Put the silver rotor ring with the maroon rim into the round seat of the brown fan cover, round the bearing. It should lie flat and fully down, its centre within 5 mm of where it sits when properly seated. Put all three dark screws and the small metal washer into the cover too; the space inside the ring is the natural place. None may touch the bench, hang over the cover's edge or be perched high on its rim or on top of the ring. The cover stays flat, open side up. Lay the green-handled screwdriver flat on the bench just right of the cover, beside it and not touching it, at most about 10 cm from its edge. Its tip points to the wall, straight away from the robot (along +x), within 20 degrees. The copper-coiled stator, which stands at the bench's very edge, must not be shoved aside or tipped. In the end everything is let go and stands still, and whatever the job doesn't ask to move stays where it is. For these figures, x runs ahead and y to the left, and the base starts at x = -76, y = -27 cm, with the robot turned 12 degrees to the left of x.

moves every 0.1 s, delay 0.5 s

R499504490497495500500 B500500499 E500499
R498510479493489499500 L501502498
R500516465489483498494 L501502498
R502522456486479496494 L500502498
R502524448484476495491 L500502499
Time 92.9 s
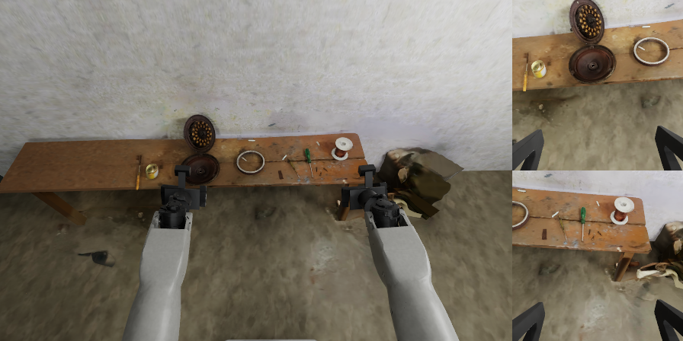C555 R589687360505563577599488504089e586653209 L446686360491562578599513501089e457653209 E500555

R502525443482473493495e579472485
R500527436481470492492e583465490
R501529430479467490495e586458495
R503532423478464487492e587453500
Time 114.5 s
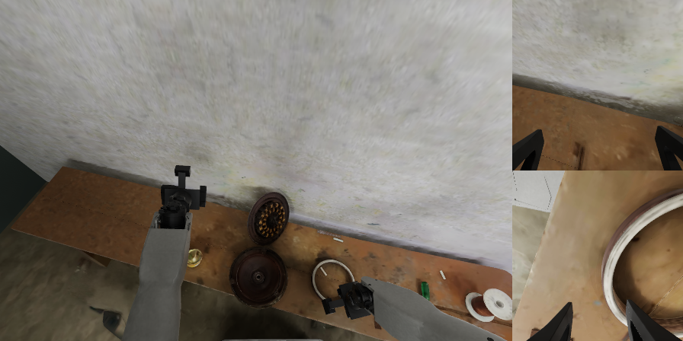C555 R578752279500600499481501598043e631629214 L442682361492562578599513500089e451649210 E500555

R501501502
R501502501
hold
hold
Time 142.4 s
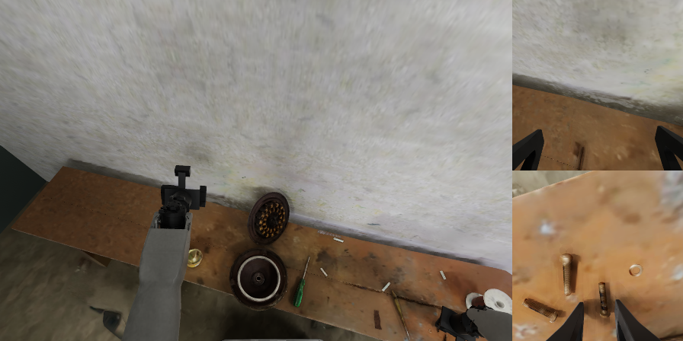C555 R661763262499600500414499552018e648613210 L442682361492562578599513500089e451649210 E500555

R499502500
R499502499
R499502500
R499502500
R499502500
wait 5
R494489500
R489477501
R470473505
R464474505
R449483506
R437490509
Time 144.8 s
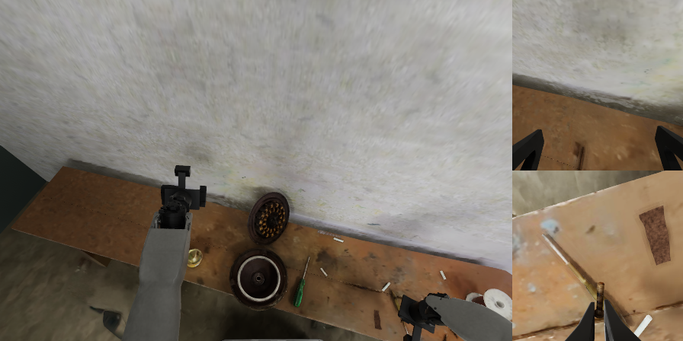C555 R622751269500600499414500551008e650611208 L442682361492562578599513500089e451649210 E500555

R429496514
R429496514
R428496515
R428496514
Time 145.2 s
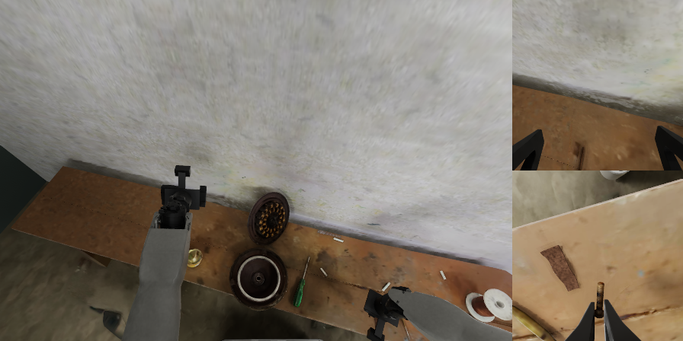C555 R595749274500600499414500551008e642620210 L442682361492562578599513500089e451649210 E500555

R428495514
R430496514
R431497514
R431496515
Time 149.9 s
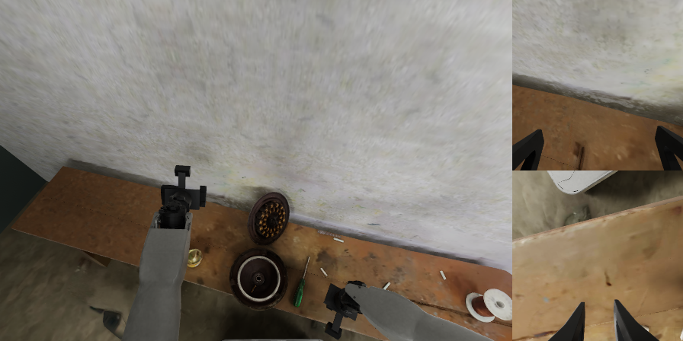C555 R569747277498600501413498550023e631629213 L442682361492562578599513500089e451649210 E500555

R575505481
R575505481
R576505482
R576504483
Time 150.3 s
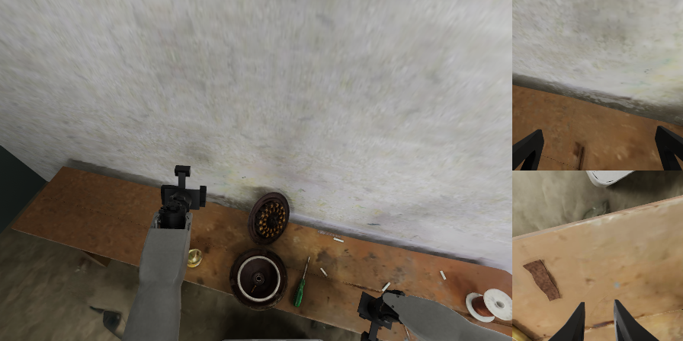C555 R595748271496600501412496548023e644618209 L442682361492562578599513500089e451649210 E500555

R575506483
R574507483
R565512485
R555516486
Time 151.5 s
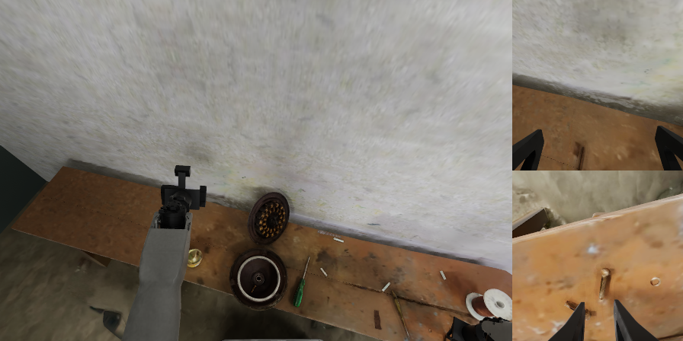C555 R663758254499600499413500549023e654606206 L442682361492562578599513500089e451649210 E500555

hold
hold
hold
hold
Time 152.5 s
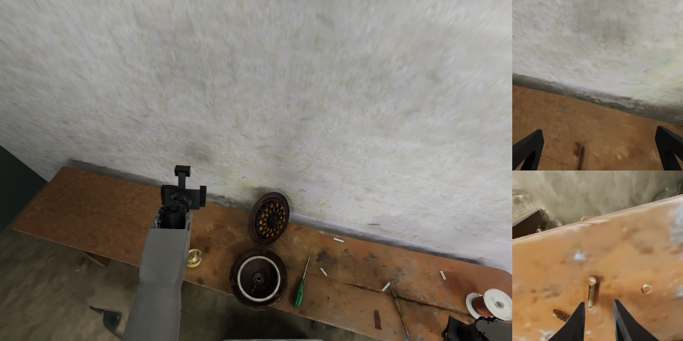C555 R661760254498600500413499549023e653608206 L442682361492562578599513500089e451649210 E500555

R498508490499514500500
R499508491499514500500
R499508492499509499500
R499509494499504499500
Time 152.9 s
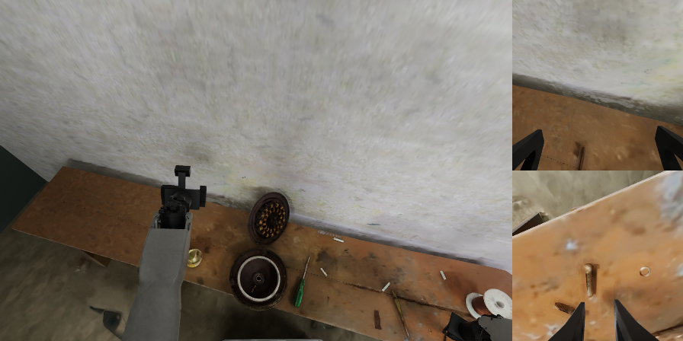C555 R662759256498600501421498562023e653608206 L442682361492562578599513500089e451649210 E500555

R499508495
R499506497
R499504498500500500477
R500503498500500500477
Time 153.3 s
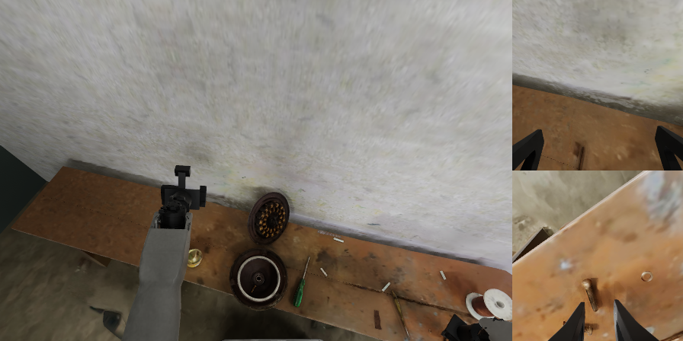C555 R662761254498600501435498576023e651610204 L442682361492562578599513500089e451649210 E500555

R500502498499500500490
R499502498
R499502499
hold
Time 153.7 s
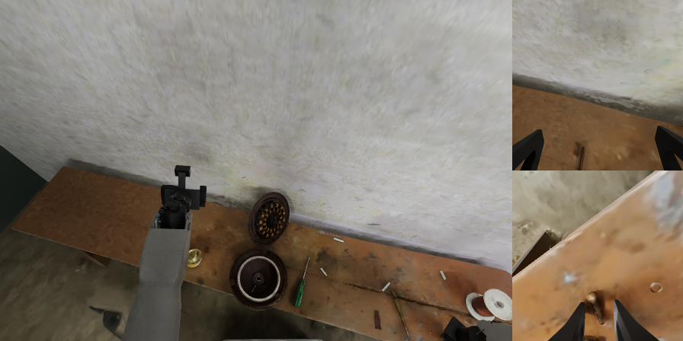C555 R662763253499600500437499577017e649612203 L442682361492562578599513500089e451649210 E500555

R499502499
hold
hold
hold
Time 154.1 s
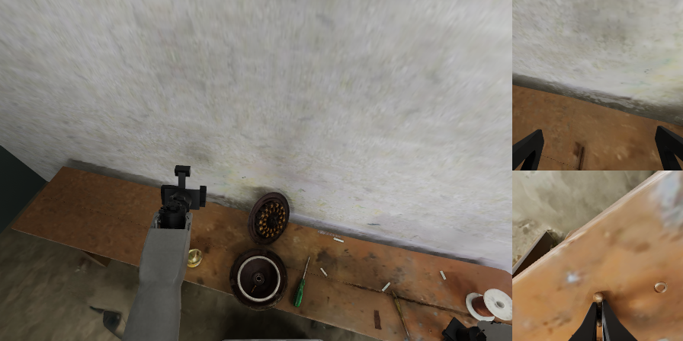C555 R662763252499600500437499577004e650612203 L442682361492562578599513500089e451649210 E500555

R494489501
R489476503
R467472509
R461473509
R445482512
R432490516
R423495516
R423497516
R425497518
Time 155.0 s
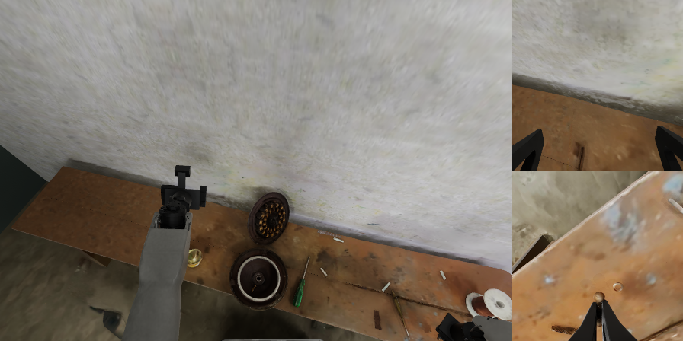C555 R653755255499600499437500577004e653607202 L442682361492562578599513500089e451649210 E500555

R427495522
R427495522
R427495521
R426496520
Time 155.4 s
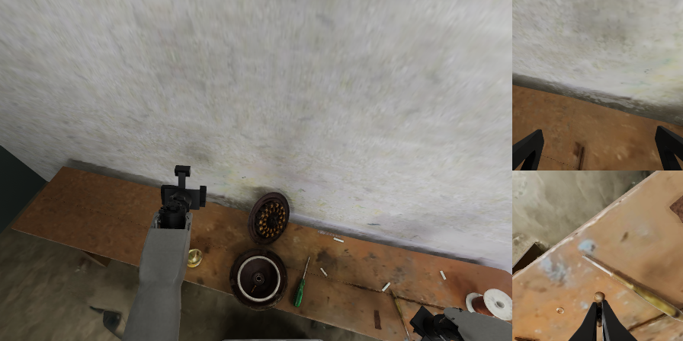C555 R629751259500600498437501577004e652608201 L442682361492562578599513500089e451649210 E500555

R425495520
R425495521
R425494522
R426494521
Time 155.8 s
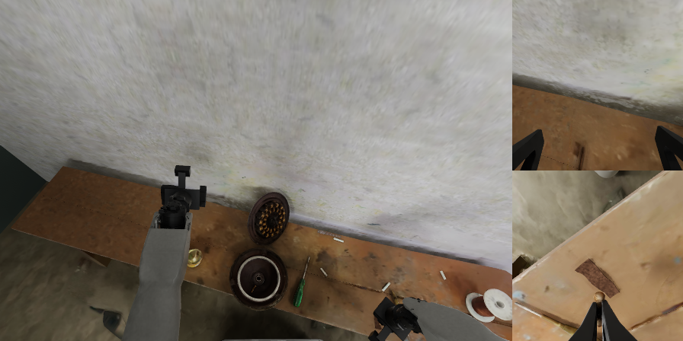C555 R602749267500600499437501577004e644618204 L442682361492562578599513500089e451649210 E500555

R426494521
R427495521
R427496521
R427495521
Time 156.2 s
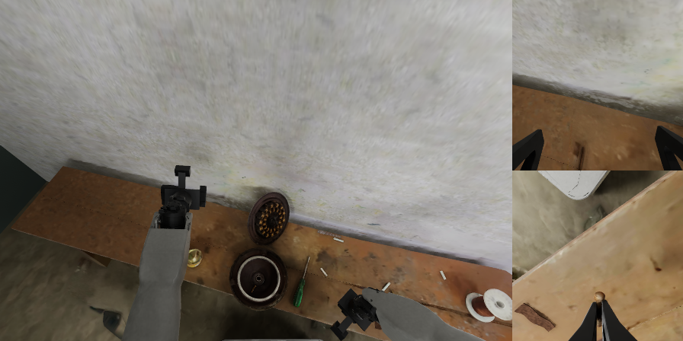C555 R574748273500600498437501577004e631629208 L442682361492562578599513500089e451649210 E500555

R427494521
R427495520
R430496520
R455498513
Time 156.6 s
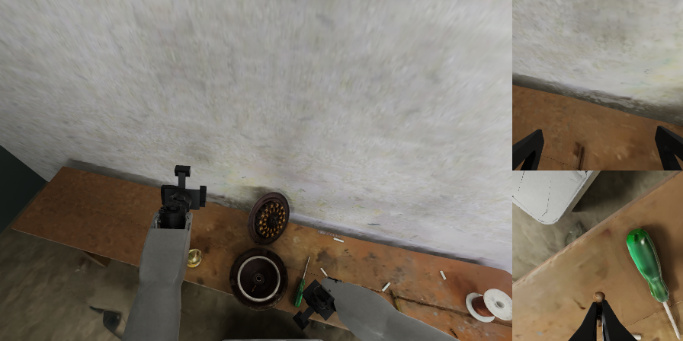C555 R546746280499600499436501577004e614639215 L442682361492562578599513500089e451649210 E500555

R467512510
R473528509
R484533507
R488527502
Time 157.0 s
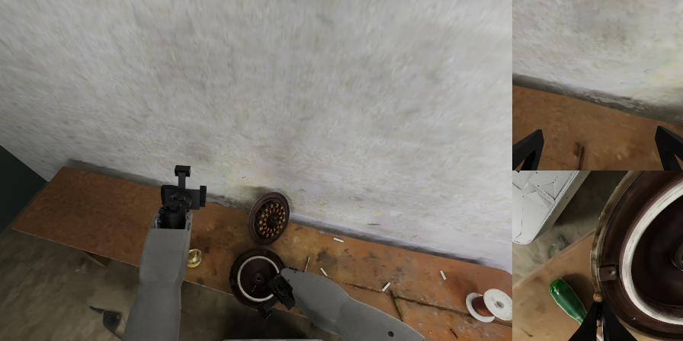C555 R518745287499600499436500577004e595645223 L442682361492562578599513500089e451649210 E500555

R493513503501500501521
R499505503501500500521
R500500502501500500516
R502501502
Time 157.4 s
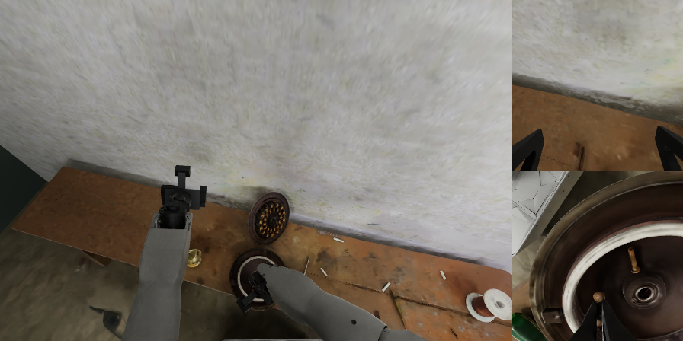C555 R505751291500600499437501578004e580647228 L442682361492562578599513500089e451649210 E500555

R502501502
R502501502
R502501502
hold
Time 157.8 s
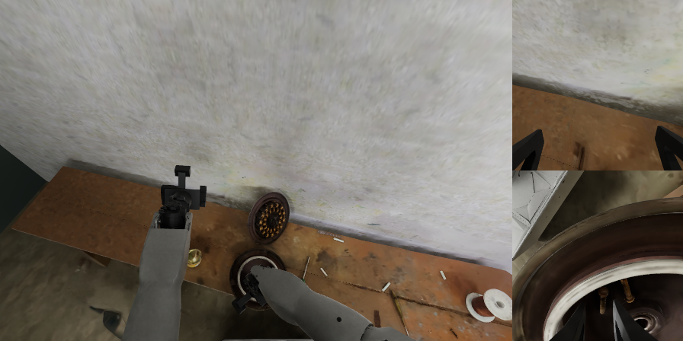C555 R501756291499600499437500578023e573648229 L442682361492562578599513500089e451649210 E500555

hold
hold
hold
hold
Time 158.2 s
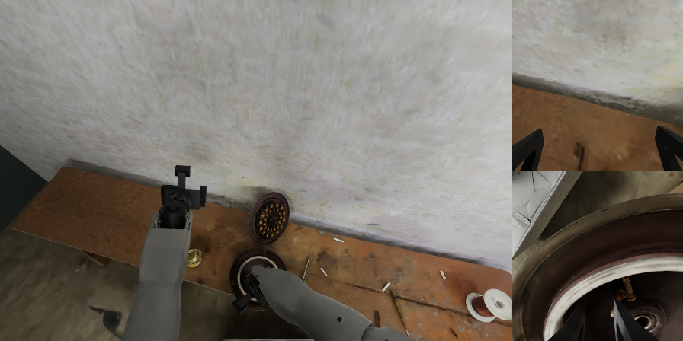C555 R502756291499600499437500578023e574648229 L442682361492562578599513500089e451649210 E500555

hold
R502488499
R505475499
R525472494
R545475490
R566491484
R577505480
R577510479
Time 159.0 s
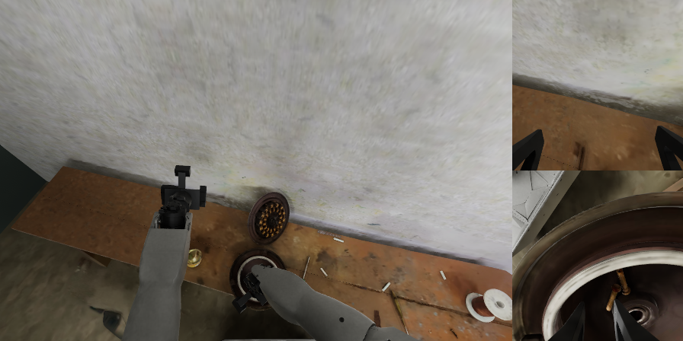C555 R501752292498600500436499577023e577647229 L442682361492562578599513500089e451649210 E500555

R574508480
R572506481
R572506482
R571507481499508500500
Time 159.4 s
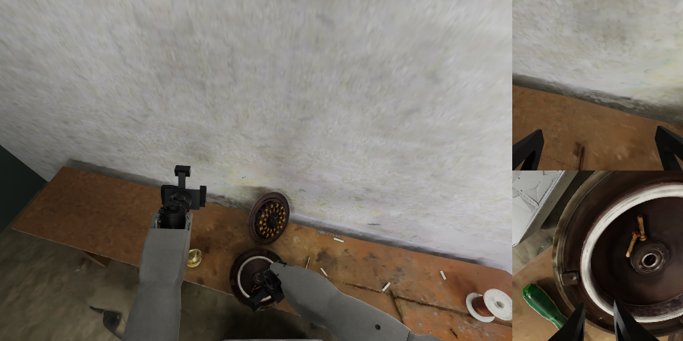C555 R517742291498600502437497577023e594645224 L442682361492562578599513500089e451649210 E500555

R572507480499516499500
R573508479498523499500
R570508476498527499500
R570508476498529499500
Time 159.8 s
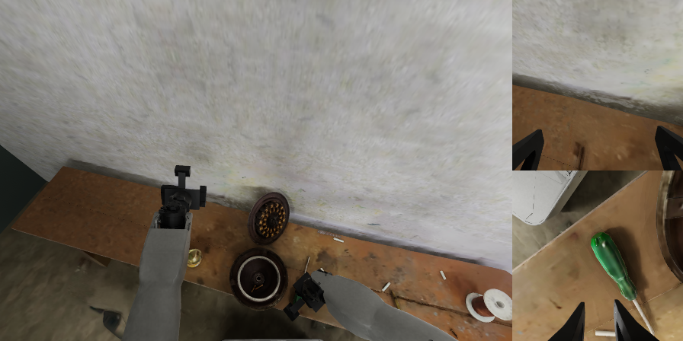C555 R545744285499600501437498578023e614639216 L442682361492562578599513500089e451649210 E500555

R568508474498529499500
R568509474498529499500
R569509474497529499500
R569510474497529500500e512487477
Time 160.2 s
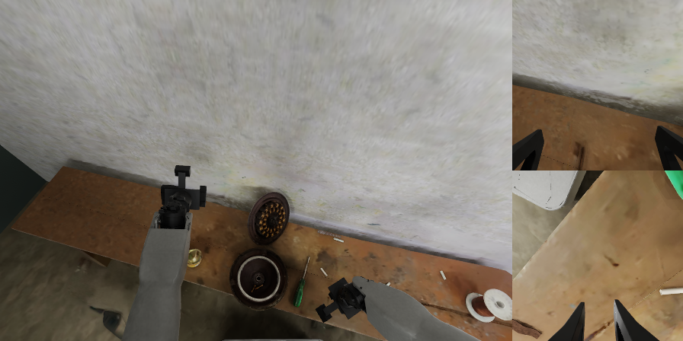C555 R573746280498600502458498591023e627632206 L442682361492562578599513500089e451649210 E500555

R568509475498529500500e510488479
R569508475498529499500
R569508476498529499500
R567509475498530500500
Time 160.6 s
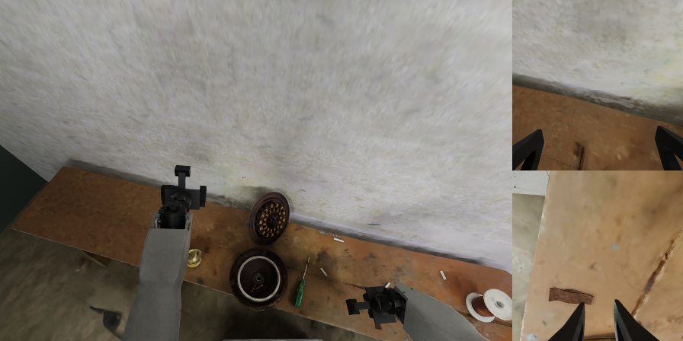C555 R599746275498600502499498600023e634626195 L442682361492562578599513500089e451649210 E500555

R566509475498530500500
R563511476498529500500
R561513477498529500500
R553518480498526500500
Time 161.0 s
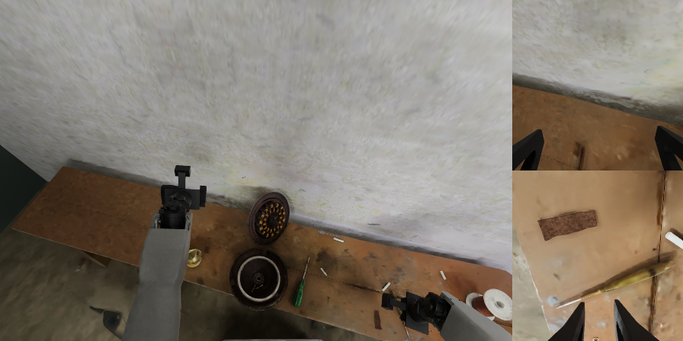C555 R626748270498600503540498592023e637622188 L442682361492562578599513500089e451649210 E500555

R545521483498522500500
R527522493499514501500
R512521500500508501500
R503513503501504501500
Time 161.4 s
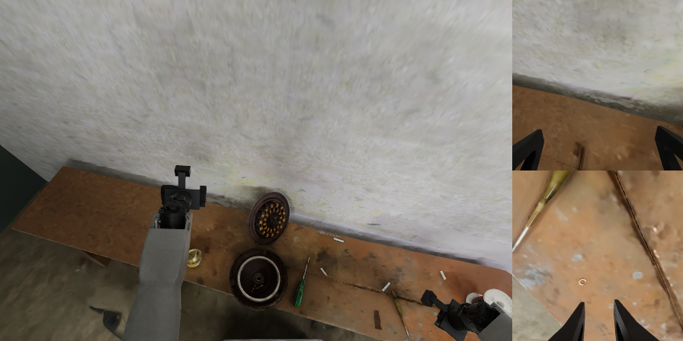C555 R655749263499600503574499567023e636621185 L442682361492562578599513500089e451649210 E500555

R499507501
R499503498
R500502498
R500502497
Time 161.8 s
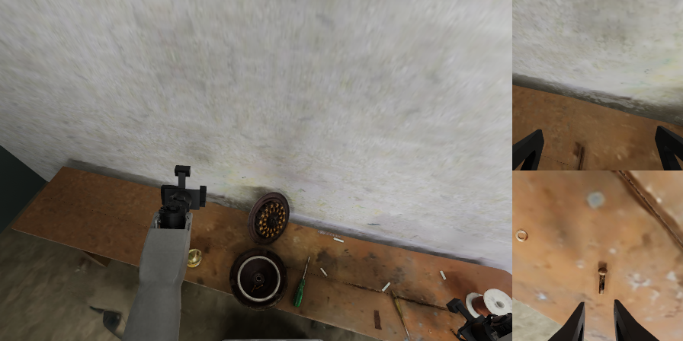C555 R672757255500600499589500546023e633626189 L442682361492562578599513500089e451649210 E500555

R499502498
R499502497
R500502498
R500502498
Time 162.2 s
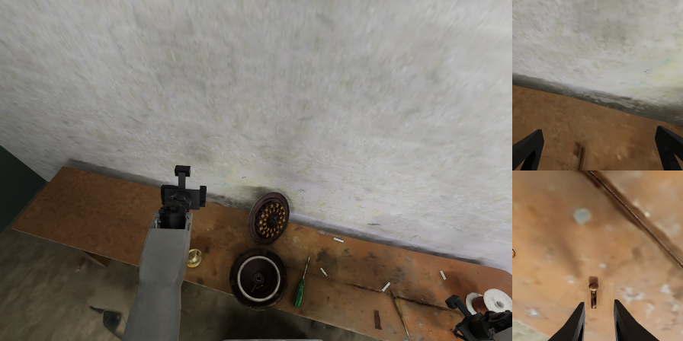C555 R672758258500600501590500544023e631628192 L442682361492562578599513500089e451649210 E500555

R499502499
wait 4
R499503499
R498505499500501500500
R498507499500502500500
R497509500500503500500
R498509500
R498507504
R500505505
R501504504
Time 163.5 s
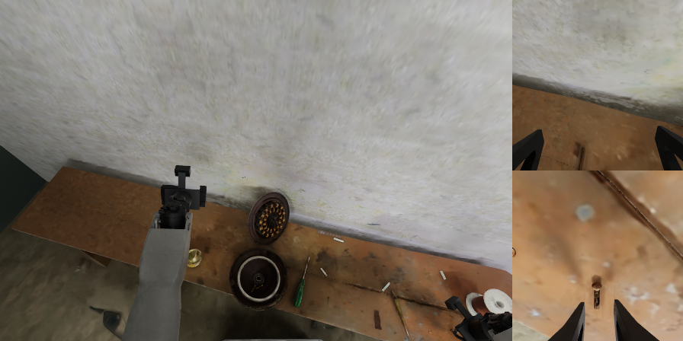C555 R672760256499600500590500543023e630628192 L442682361492562578599513500089e451649210 E500555

R501502503501500500477
R500501503501499500477
R500501502500499500490
R500501502
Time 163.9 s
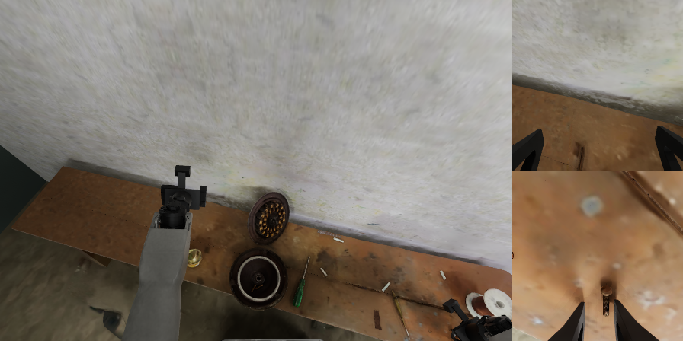C555 R671763255499600500591501541023e629630193 L442682361492562578599513500089e451649210 E500555

hold
hold
hold
hold
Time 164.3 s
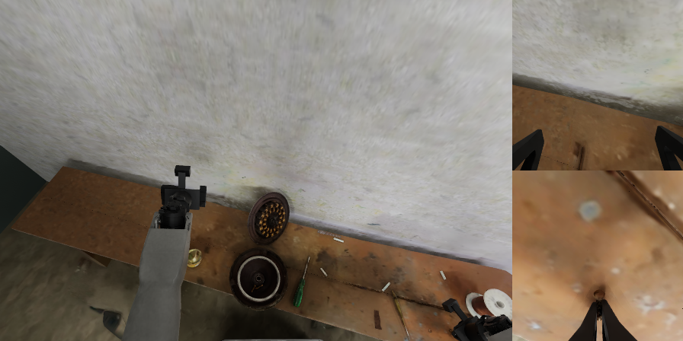C555 R671763256499600500591501541004e628630194 L442682361492562578599513500089e451649210 E500555

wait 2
R495488501500499500497
R490476503500497500497
R468473507500489500497
R456475506499483499497
R439484510500479500497
R430491513500477501497
R427496513500477502497
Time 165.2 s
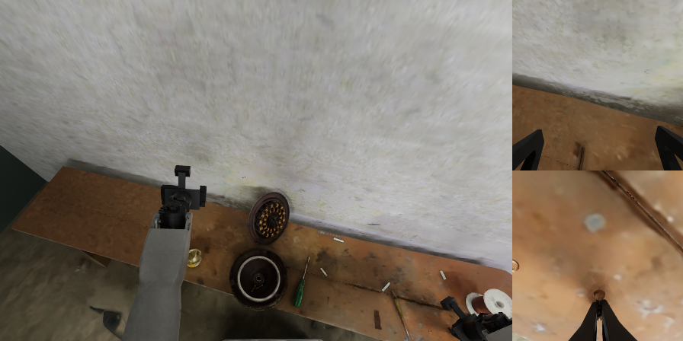C555 R668761258499600501591500542004e629629192 L442682361492562578599513500089e451649210 E500555

R430494518500477501497
R432494520500477500497
R433492527502477501497
R433491528502478501497
